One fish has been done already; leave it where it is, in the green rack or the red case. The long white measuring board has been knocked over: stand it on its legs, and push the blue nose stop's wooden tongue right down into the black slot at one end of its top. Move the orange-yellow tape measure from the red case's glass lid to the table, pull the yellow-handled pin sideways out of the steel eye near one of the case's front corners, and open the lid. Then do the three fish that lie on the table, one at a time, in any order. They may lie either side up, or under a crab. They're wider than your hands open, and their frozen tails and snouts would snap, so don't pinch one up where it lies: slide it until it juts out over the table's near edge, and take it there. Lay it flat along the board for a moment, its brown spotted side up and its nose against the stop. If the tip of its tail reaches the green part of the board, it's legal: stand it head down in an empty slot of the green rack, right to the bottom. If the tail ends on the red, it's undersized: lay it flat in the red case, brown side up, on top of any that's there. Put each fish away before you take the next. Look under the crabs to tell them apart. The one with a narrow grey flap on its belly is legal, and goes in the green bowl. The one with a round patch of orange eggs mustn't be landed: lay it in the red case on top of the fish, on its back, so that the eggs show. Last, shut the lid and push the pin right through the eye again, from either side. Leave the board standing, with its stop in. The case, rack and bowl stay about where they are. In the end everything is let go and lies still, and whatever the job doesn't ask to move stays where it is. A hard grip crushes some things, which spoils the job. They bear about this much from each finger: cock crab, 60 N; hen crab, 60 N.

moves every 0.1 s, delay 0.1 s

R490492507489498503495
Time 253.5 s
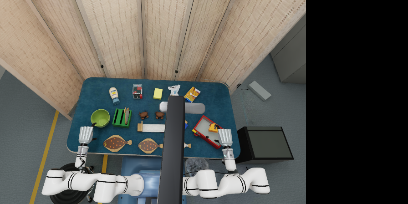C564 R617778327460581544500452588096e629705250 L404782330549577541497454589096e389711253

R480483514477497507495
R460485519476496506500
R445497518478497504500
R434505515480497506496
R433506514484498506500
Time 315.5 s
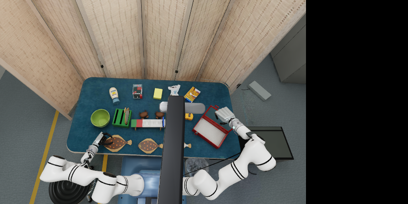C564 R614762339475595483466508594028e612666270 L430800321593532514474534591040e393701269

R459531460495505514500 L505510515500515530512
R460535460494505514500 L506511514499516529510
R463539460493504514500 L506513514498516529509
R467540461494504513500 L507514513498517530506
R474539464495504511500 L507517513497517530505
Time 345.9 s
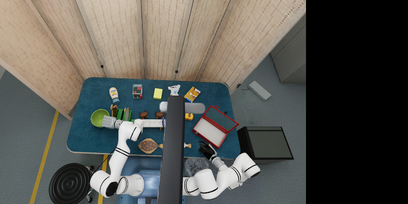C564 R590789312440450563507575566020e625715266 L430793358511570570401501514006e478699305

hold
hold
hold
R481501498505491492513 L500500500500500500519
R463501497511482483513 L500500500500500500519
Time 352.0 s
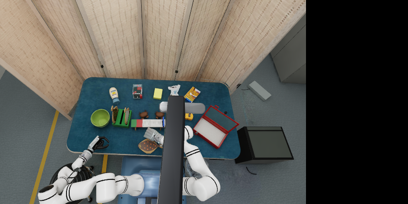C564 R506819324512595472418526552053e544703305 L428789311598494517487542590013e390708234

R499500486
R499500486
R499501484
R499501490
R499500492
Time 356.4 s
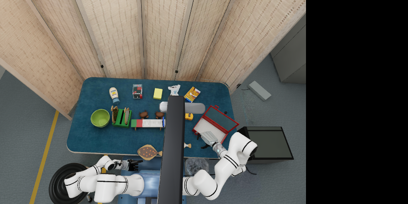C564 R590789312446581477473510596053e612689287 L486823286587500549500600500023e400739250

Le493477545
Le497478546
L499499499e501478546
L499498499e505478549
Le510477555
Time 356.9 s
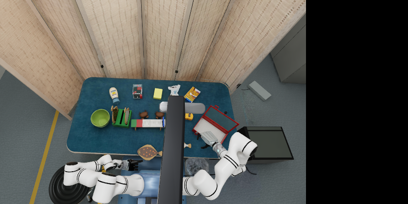C564 R590789312446581477473510596053e612689287 L486823286587500549499600501023e398732264

L500499498e515475562
L501498497e515478555
L502497495499502498500e514481548
L502496493498502498500e512482542
L502496491497503497500e511484536
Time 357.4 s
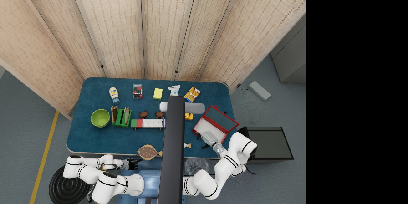C564 R590789312446581477473510596053e612689287 L485824288586500552498600503023e400729272

L502496490497503497500e509486530
L501497489497503498500
L500498493497501499500
L500499495497500499500e506492517
L501498496497499498500e506493516
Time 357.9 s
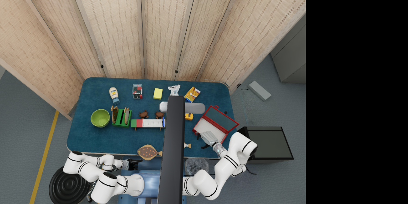C564 R590789312446581477473510596053e612689287 L486823287587500549499600503023e401728276

L501498495497501498500
L500499494497501499500
L498500496497499500500
L499499497497499499500
L500499499498498499500
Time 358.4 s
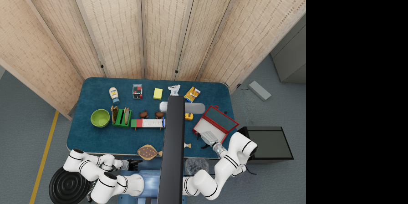C564 R590789312446581477473510596053e612689287 L486823286588499548500600502023e402727278

hold
hold
hold
hold
hold
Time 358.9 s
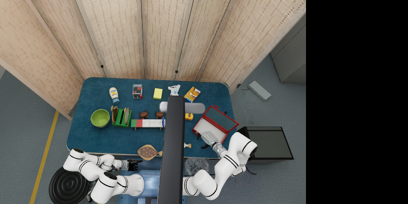C564 R590789312446581477473510596053e612689287 L486823286587500549500600500023e403726280

hold
L509500504500504500500
L516500508500507500500
L514500508500505500500
L510501506
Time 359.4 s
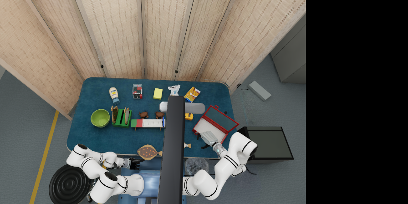C564 R590789312446581477473510596053e612689287 L490822287590500544500600500023e406726284

L509501505
L508501506e503505500
L505501505e499505497
L503501507499497500500
L504501505
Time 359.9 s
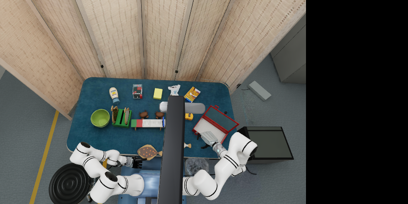C564 R590789312446581477473510596054e612689287 L494822289590500543500600500023e409727287

L506501506
L506501505
L505500505
L502500503500499500473
L500500503500499500473
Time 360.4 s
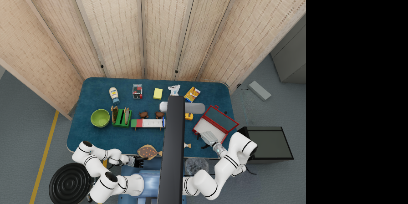C564 R590789312446581477473510596054e612689287 L497822291590500543500600500008e411728289

L500501502500499500495
hold
hold
L499501502
L499501501
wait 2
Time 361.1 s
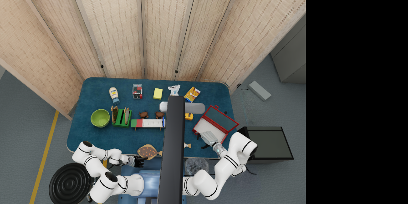C564 R590789312446581477473510596054e611687288 L497822291590499543501600500006e411727289

hold
R477496505490503502500 L499486502
R454492510480506504500 L498472503500501501499
R439488513476506505492 L495456498503509504499
R439489511474507504492 L490448491506515508499
R438488512475507502490 L485451498508523515499
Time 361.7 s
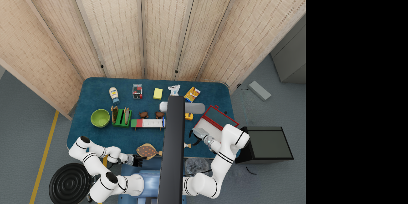C564 R572786317436567462482535592054e597675293 L495810290593503537496600502006e414713294

R439489512476507500491 L484456502507529519499
R440490512477507499489 L486464515508533517499
R444493508482507499493e510499497 L488471520506534514499
R470496508493503497500e524507498 L493483517504520508499e574458492
R491498506495502499500 L499492508502508503499e529485494
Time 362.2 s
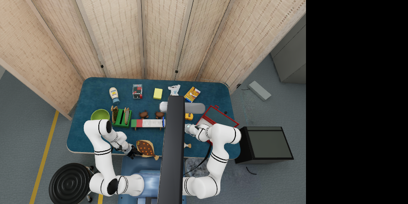C564 R540780323426546451493567574035e584666294 L487792296595528489476594524006e448672303

R502500502495500499500 L500499498
R476495504487506500500e514525510 L497495510503517499499
R448492506480511500500 L493489525507531499499
R437493503480510501500 L496489536510534496499
R444498498482508499500 L502491535510533493499e496507505
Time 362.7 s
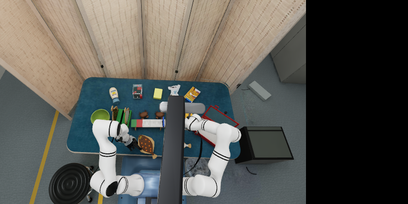C564 R524778327420534450500583556035e588676298 L486789305586528458489591539005e457669301

R462501496488505498500 L505494523506522495499
R476501495493502499500 L507495512503511498499
R491502497497500499500 L505497501500505499499
R497501498 L502498500
L501500497
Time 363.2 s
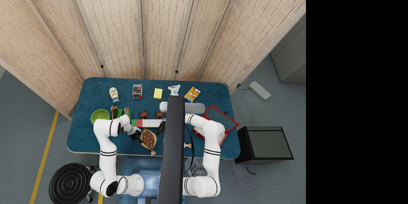C564 R513778326418529450503589546035e577682304 L488787313577527443503589546005e458670302

L500500498
L500500498
L500500498
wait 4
R495502496
R490504493500501500500
R489505491
R493504494
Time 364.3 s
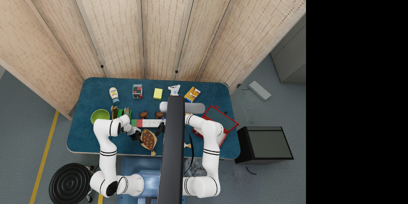C564 R511779324418529451504589546035e575681304 L488787312577527442503589545005e458670302

R494503496
R494502496
R494502495
R494503495
R494503496
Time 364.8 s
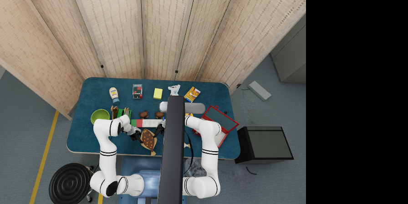C564 R508780322418529451504589546035e573681305 L488787312577527442503589545005e457670302

R496502497
R498501498500500501467
R500501499500500501467
hold
hold
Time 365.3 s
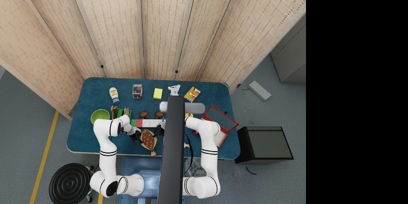C564 R506781321418528450503589546006e572681305 L488787312577527442503589545006e457670302

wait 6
L500500500500500500529
L500500500500500500529
L500500500500500500515
L500500500500500500505
hold
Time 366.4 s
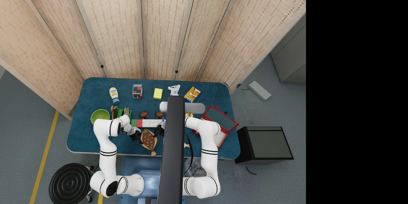C564 R506781321418528450503589546005e572681305 L488787312577527442503589545023e456670302

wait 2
L489496508
L477492516
R503499492505514503500 L460492519505499500500
R507499487509524505500 L451493514509499499500
R510498482506512504500 L469496507506498499500
